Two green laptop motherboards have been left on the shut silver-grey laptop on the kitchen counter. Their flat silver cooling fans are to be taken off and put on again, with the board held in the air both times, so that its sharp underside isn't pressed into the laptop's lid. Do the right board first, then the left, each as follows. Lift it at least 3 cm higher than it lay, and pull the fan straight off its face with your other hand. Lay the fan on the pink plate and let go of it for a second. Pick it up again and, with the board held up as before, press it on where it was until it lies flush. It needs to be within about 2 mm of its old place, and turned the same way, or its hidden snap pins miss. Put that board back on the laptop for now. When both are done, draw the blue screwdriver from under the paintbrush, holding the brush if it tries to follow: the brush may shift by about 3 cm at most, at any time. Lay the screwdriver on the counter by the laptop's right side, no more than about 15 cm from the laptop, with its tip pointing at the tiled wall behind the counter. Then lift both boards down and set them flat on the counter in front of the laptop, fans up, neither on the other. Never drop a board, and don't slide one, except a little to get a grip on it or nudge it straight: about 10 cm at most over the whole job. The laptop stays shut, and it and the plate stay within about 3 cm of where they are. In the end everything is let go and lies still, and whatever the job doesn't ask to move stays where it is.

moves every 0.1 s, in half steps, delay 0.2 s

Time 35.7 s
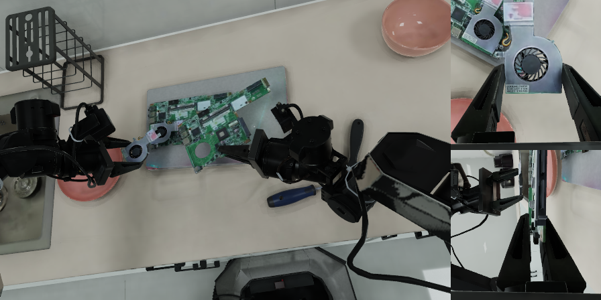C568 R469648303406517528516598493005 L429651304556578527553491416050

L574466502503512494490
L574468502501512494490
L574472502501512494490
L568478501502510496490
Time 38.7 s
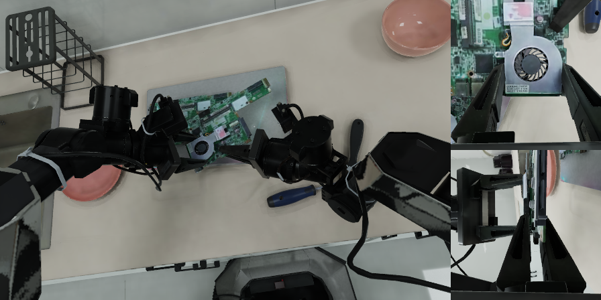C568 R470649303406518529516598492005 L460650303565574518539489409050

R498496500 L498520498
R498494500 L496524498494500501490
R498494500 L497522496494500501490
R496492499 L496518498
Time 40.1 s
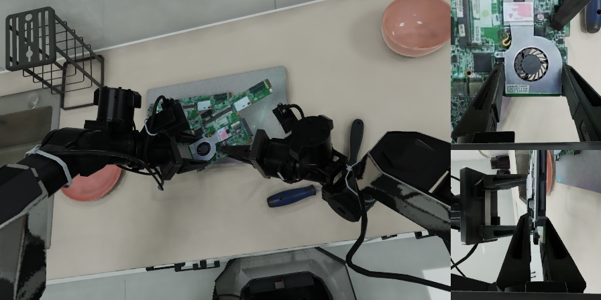C568 R470650303406519529518598492005 L460652304566573517538487408050

R498490500 L496508498
R498492500 L496508498
R498492500 L496508498
R498492500 L496508498
R498492500 L496508498
R498492500 L496508498
R498492500 L496508498
R498494500 L496508498
R498494500 L496510498
R500496500 L496510498
R500496500 L496510498
L496510498
L496510498
L496510498
L496500498
L496488498499500504490
L498480498
R502506500 L498478500
R502514500 L500488500
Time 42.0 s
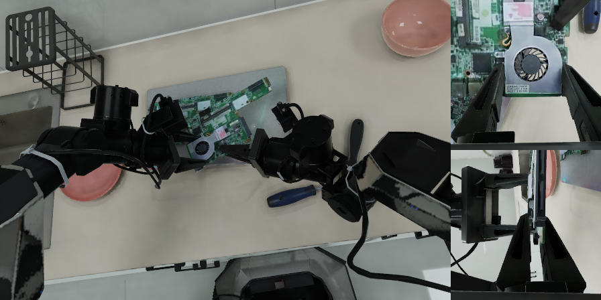C568 R470648303406517529516599493005 L460650303566573517538488408050

R504518501497502496496 L500494500
R504520501497502496496
R502520500497502496496
R502518500497502496496
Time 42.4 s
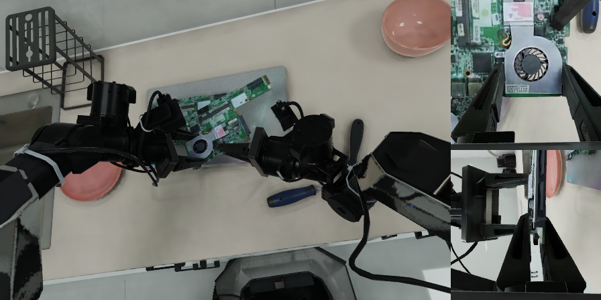C568 R469646303405515529514599494005 L460648303565574517538488408050

R504518501497502496496
R504516502 L502496500
R504514502 L502494500
R504514502 L502494500
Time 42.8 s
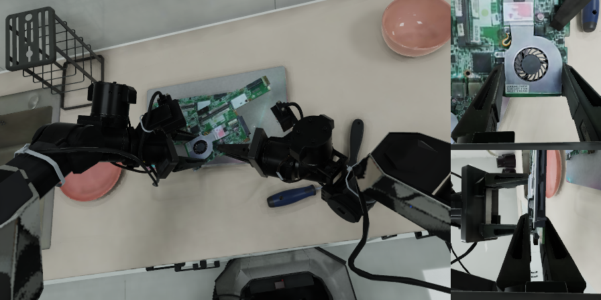C568 R469647303406516529515599494005 L459649303564575517538488408050

R502512500 L502494500
R502512500 L502494500
R502510500 L502494500
R502510500 L500494500
R502510500 L500496500
R502508500
R502506502
R502506500
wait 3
R500500502500500500536
R500500500500500500536
R500500498498498500528
R500500498498498500508
hold
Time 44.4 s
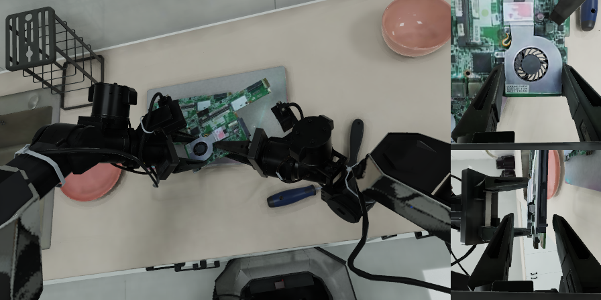C568 R469647303406516529515599494036 L459649303564575516538487408050

hold
hold
R517496496
R534494490
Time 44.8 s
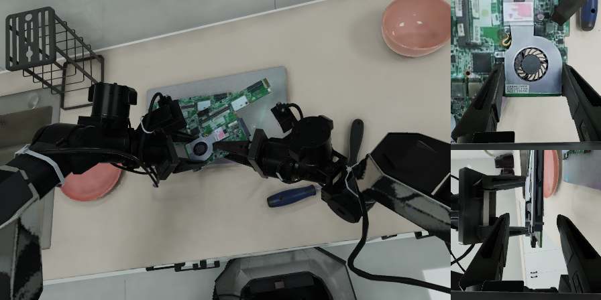C568 R469648303406517529516599493040 L459649303564575516538487408050

R556486485500500498500
R567480480501500496500
R571474479501500494500 L513508508502492502490
R569472479501500494500 L526516514503486504490
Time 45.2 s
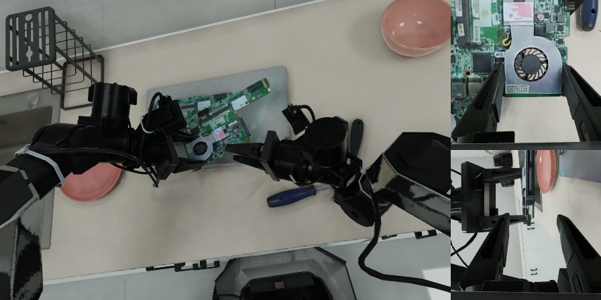C568 R476647300406518528517598492040 L459649303564575516538487408050

R570470477499500492500 L547526514503484508490
R570470477499502492500 L557532513501480510490
R568466477499502492500 L560536516501478510490
R568468477499500490500 L560540516501478510490
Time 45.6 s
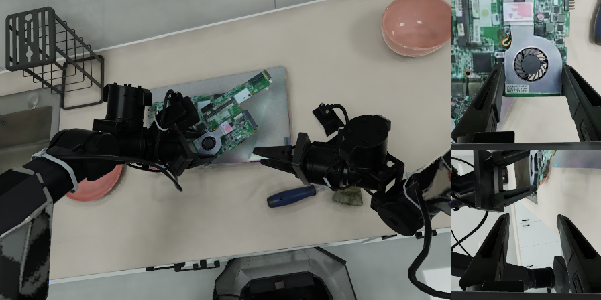C568 R489643296407523527522597492040 L464652306558577526550491414050

R570468477499500490500 L558544516501480510490
R569466479499500490500 L556544517501482510490
R565468480499500490500 L548546516501484508490
R555470483499502492500 L539544513501488506490
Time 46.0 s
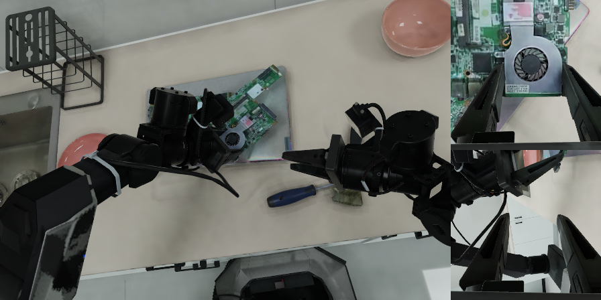C568 R502638292409531526529595490040 L475659310547581535564496423051

R542474487 L527538508501490504490
R530480490502500498500 L518534504501494504490
R523486495501500496500 L512530502
R517490496 L506530499
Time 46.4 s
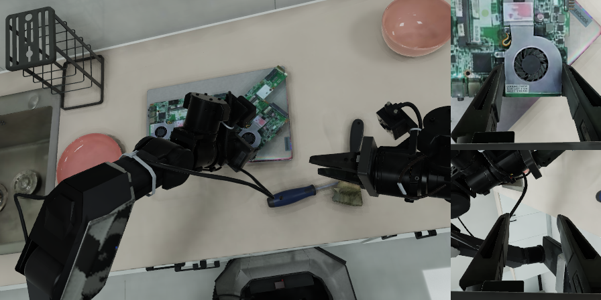C568 R512634288410536526534593489040 L481667313541582539570499429051

R512488498 L504528499498498502490
R511492495 L504522501
R508494497 L502516500
R504496499 L502514500
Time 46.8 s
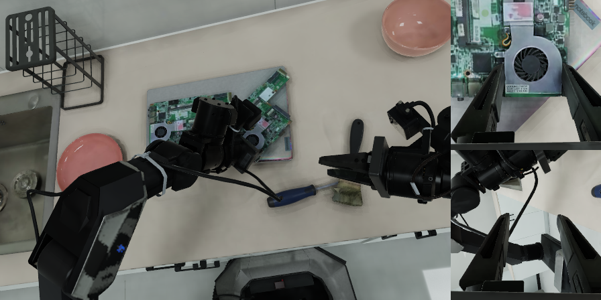C568 R515633287411537526535593488040 L483671313540583540571500430051

L500514500
L500520498
L499516496
L499510496
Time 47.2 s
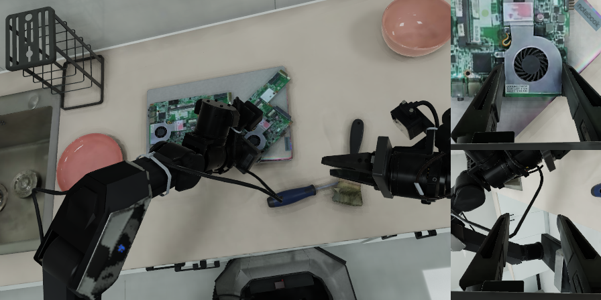C568 R515632287411537526535593488040 L483673314540582540571500430051

L499508496
L498506498
L498506498
L499506496
L499506496
L498504498
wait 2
L498502500500498500516
L498502500500498500516
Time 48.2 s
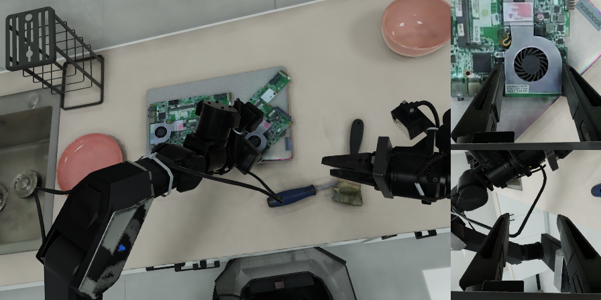C568 R515632287411537526535593489040 L483674314540582541571500430051

L498502498500500502514
hold
hold
hold
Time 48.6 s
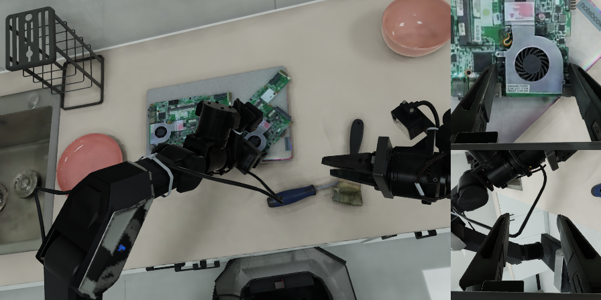C568 R515632287411537526535593489040 L483674314539582541572500430065

hold
L500484500
L498468500
L481452506502504498500
L466442514504510497500
L445454523505512495500
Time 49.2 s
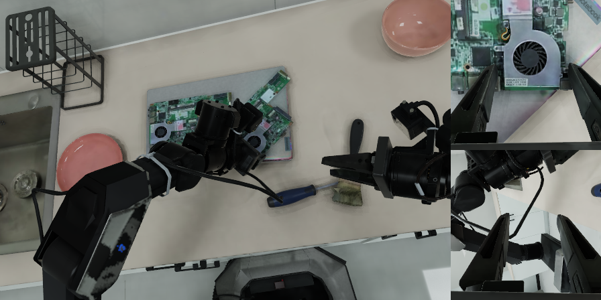C568 R515632287411537526535593489040 L482672312539584539571500429065

L434472526504512497500
L428488523502514496500
L429494521502516496500
L426494523502514496500
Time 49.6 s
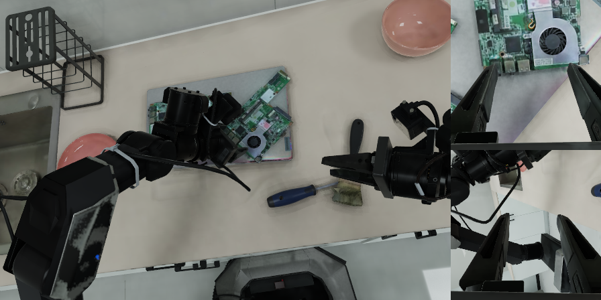C568 R515632287411537526535593489040 L473666315544582535563500422065

L426494523502514498500
L428492525504514499500
L428496525502514496500
L428496523502514496500
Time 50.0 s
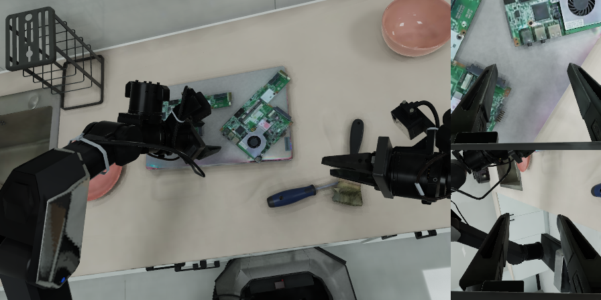C568 R515632287411537526535593489040 L458665318550581529551499414065

L426498523502514498500
L428496523504514499500
L432498523504512497500
L453498518502506498500
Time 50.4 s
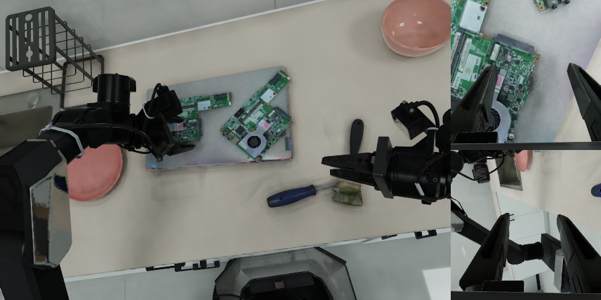C568 R515632287411537526535593489040 L446666320554581523541498409065

L462502515502506498500
L470502514504508499500
L466504516502506498500
L470504512
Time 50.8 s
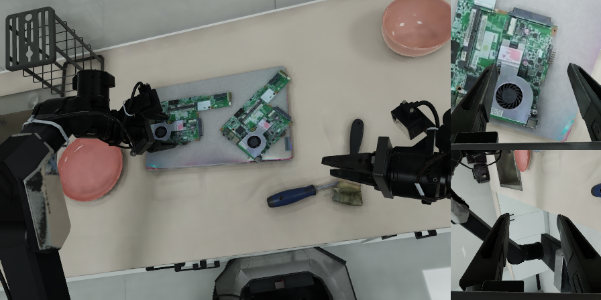C568 R515632287411537526535593489040 L438666322557580520534498406065

L478500511504504499500
L485500510
L485504510
L485506508502502500500
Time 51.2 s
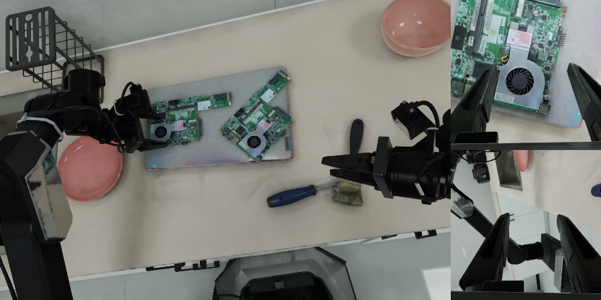C568 R515632287411537526535593489040 L433667323558579518531498405065

L485508506502504500500
L487506508
L491502507
L495498507
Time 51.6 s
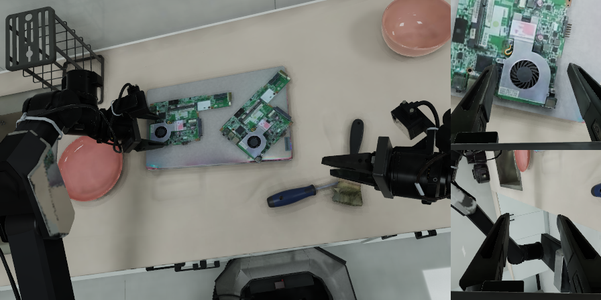C568 R515632287411537526535593489040 L431669324558580516529498404065

L497496506
L497496506
L498496504
L498496504
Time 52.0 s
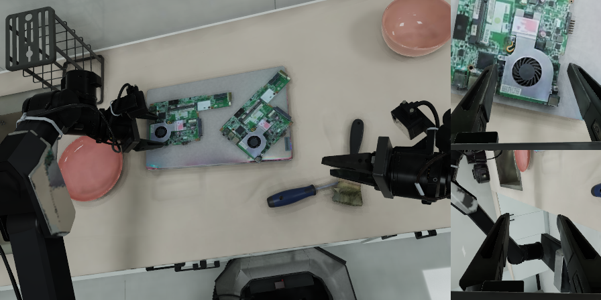C568 R515632287411537526535593489040 L430669324558580516529498404065

L498496504
L499498504
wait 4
L498510502500504498500
L494520501500508500500
L494530501498506500500
L496530499
L498516500
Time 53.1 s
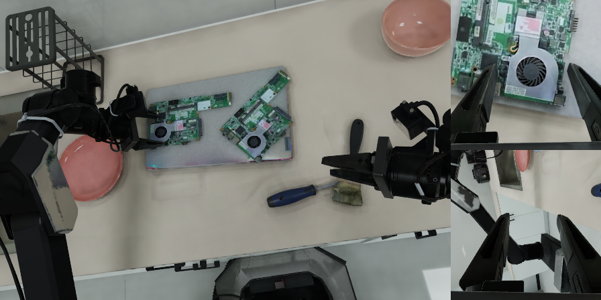C568 R515632287411537526535593489040 L429672325560579516525500403065

L498506498
L501502492
L502502486
L502500482498500500493
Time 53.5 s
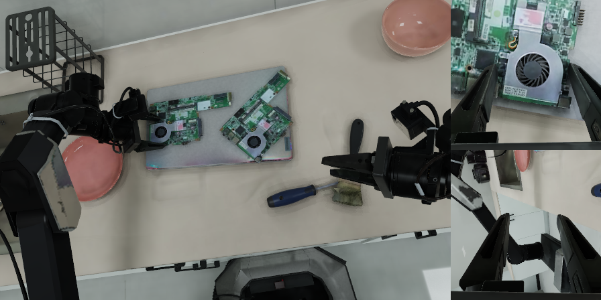C568 R515632287411537526535593489040 L429674325560579515525500403065

L504500482498500500493
L504500486
L504502484
L506502485
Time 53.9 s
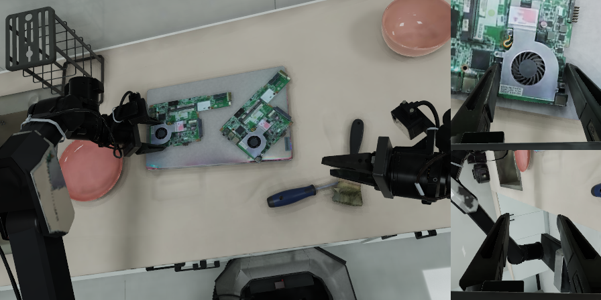C568 R515632287411537526535593489040 L430674323560579516525500403059

L504502486
L503502490
L503502494
L502502496
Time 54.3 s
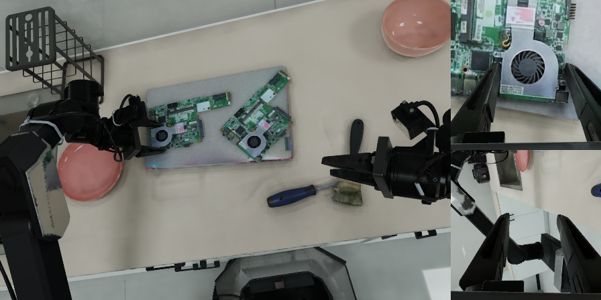C568 R515632287411537526535593489040 L430674321560579516525500403059

L502502496
L502502496
L502500496
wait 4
L500500498500508500500
L500502498500516500500
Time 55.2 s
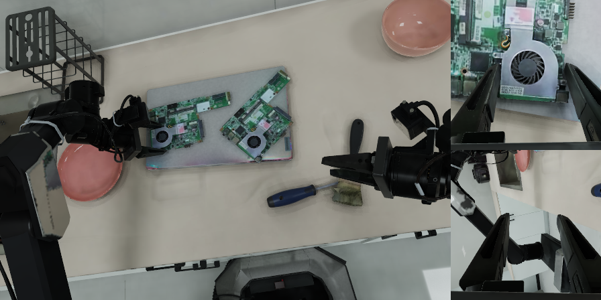C568 R515632287411537526535593489040 L430674321560579515525500403059

L498502504502510500500
L497502506
L498500504502500500460
L498500504502500500460
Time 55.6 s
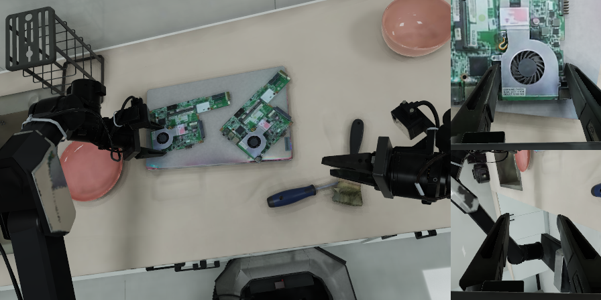C568 R515632287411537526535593489040 L430674320561579510519499402059

L498500504500500500460
L498498504500500500460
L498500502500500500460
L498496502
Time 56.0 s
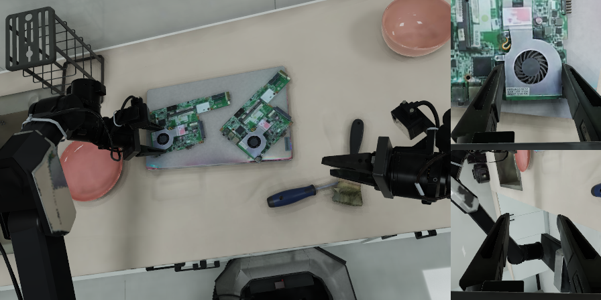C568 R515632287411537526535593489040 L430674320561579510519498402051

L498492502
L498484502
L498480502
L499482504
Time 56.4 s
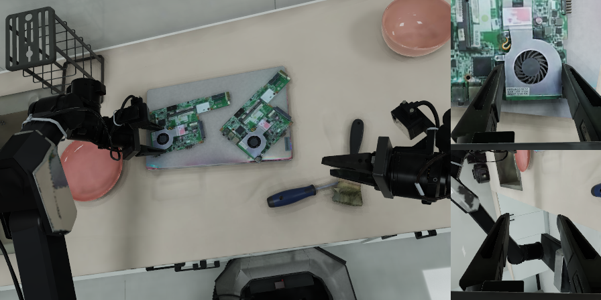C568 R515632287411537526535593489040 L430674320561579510519498402051

L499488504
L499492504
L500492502
L500494502
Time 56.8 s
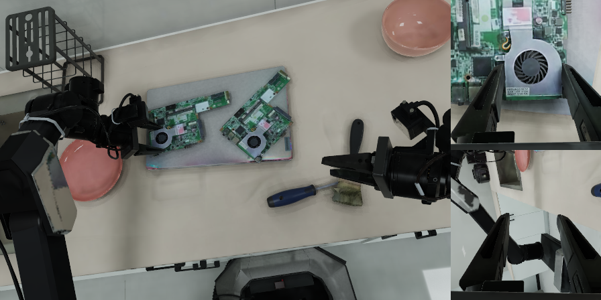C568 R515632287411537526535593489040 L430672320561579510519498402051

L500494502
L500494502
L500494502
hold
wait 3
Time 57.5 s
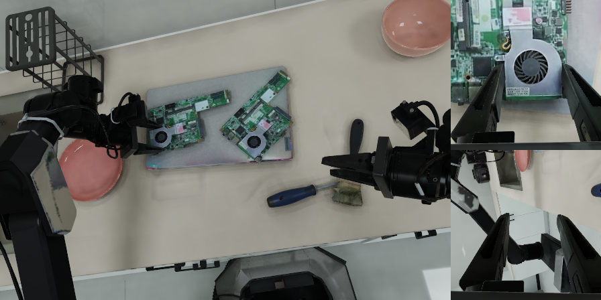C568 R515632287411537526535593489040 L430671320561579510519498402051

R487506504 L501482496
R472510511502500502500 L501466494
R454518516501500506500 L514446488502496498490
R443526517501498508500 L528440484501494496490
R439532516501498508500 L548446472499494494490
R437532516499498508500 L558458469497492492490
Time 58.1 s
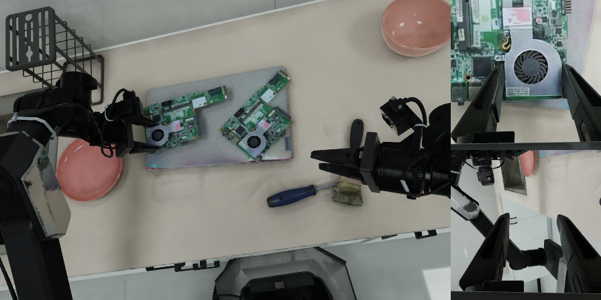C568 R510632290410533528532594491040 L431664319561578512521498402051

R437532516499498508500 L563470464495492491490
R437532516501498508500 L565474464495492491490
R437530518503498508500 L567476464495490489490
R439528516501498508500 L563478466497492490490
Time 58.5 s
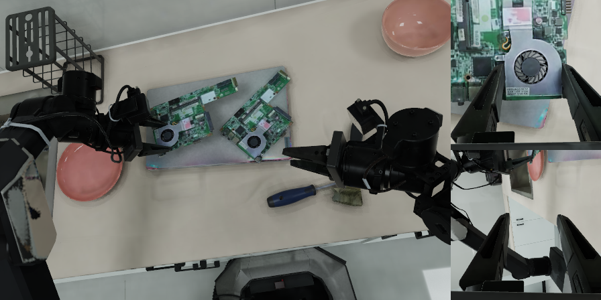C568 R498637294408526528525597493040 L443655313565575515529495404051

R458522511 L542486475499496494490
R467518508499498504500 L535490480499496496490
R469512508 L532490484497494496490
R467512508501500504500 L534488484
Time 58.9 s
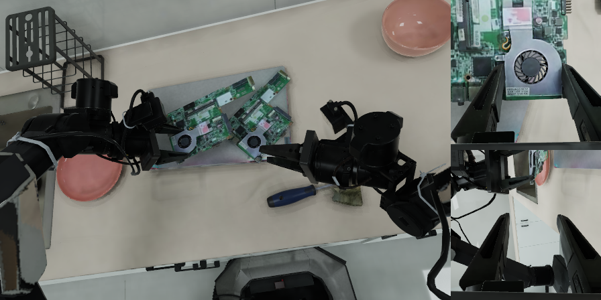C568 R490641297407522528521598493040 L452652308568572518534491406051

R473512505 L528492485498498498490
R479512503 L519496490
R483508504500500502500 L515496492500498498490
R484506502 L515498494
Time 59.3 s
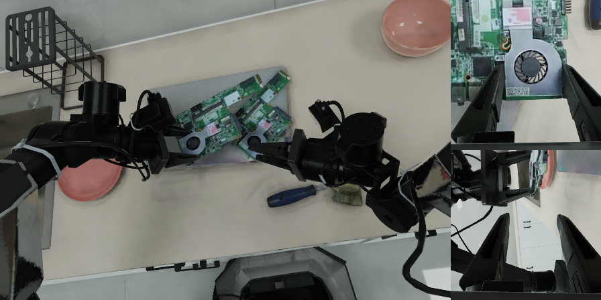C568 R486642299406520528519598494040 L456650306569570518535489407051

R484508502500498502500 L517496494500498498490
R484508502 L517496492
R484508502502500502500 L515496492500498498490
R488506498 L511498495
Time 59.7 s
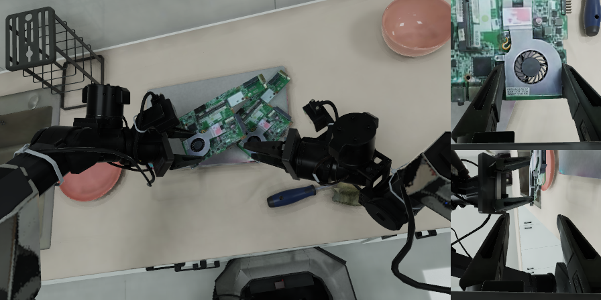C568 R483643300406519528518598494040 L459649305569570519537488408051

R492504497 L506500499
R496502499 L504500499
R496502499
R496502498
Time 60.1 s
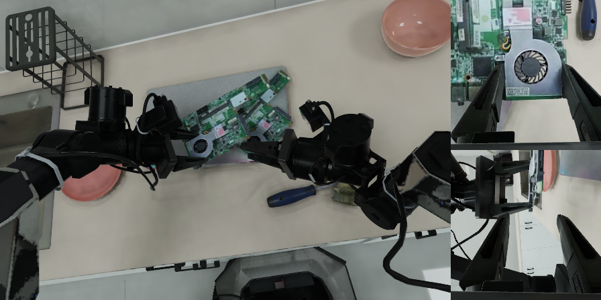C568 R482644300406518528517598495040 L460648304570569519537488408051

R496502498
R496502498
hold
hold
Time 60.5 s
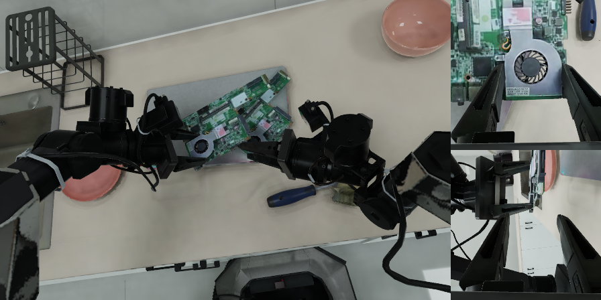C568 R482644300406518528517598495040 L460648304570569519537488408051

hold
R485504504
R469510508498500502500
R475510505
R477510505
R477508507
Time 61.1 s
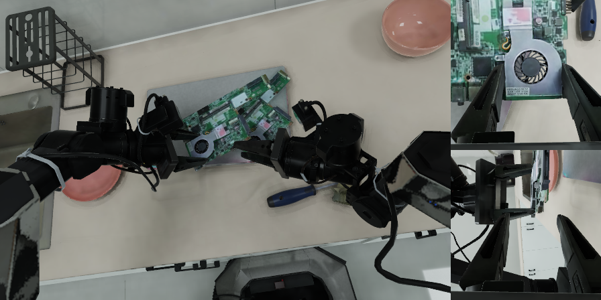C568 R478644301406517528516599495040 L461648304570569519537488408051

R475508507
R479508505
R483508504
R488504502
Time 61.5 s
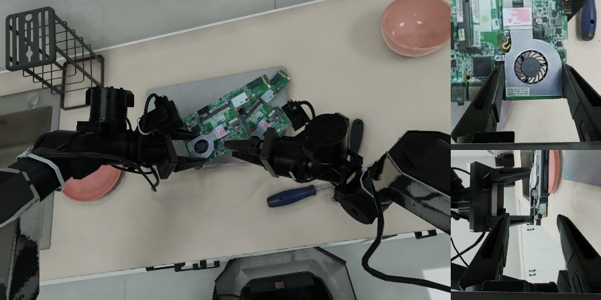C568 R474645302406517528516599495040 L461648304570569519537488408051

R488504502
R487504504
R486504502
R490504501
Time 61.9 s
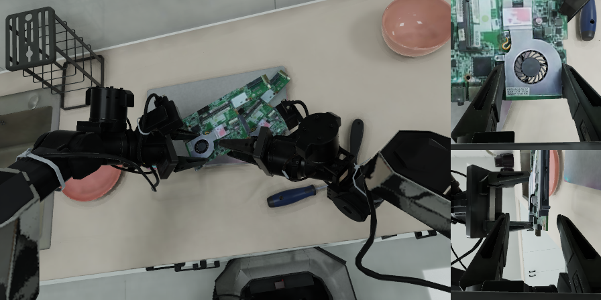C568 R471646303406517528516599495040 L461648304570569519537488408051

R496502499
R500502502
R500502500500500500460
R500502500500500500460
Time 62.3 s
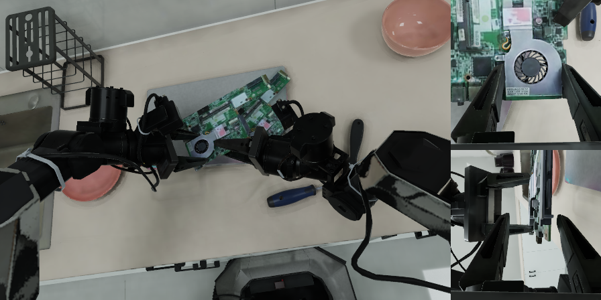C568 R470646303406517528516599495040 L461648304570569519537488408051

R500502500500500500474
R500502500500500500494
hold
hold
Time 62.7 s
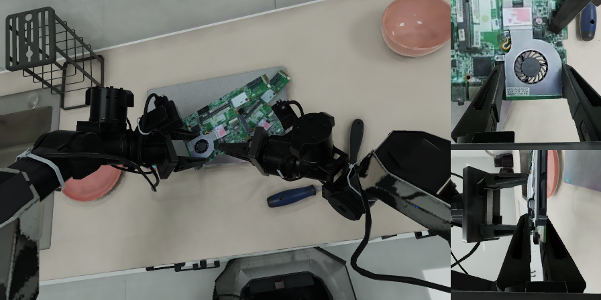C568 R470647303406517528516599494005 L461648304570569519537488408051

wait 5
L500496500
L498492502
L498482502
L496476501
L486468502
R502504500 L477460505502498500490
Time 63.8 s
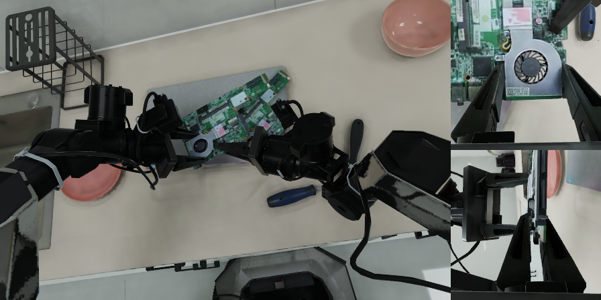C568 R469646303405516528515599495005 L460647304569570519538487408051

R504508501 L453470506504494501490
R505508505 L430486509505488505490
R499488504 L419514504501486506490
R498482502505500505496 L424528498497488506490
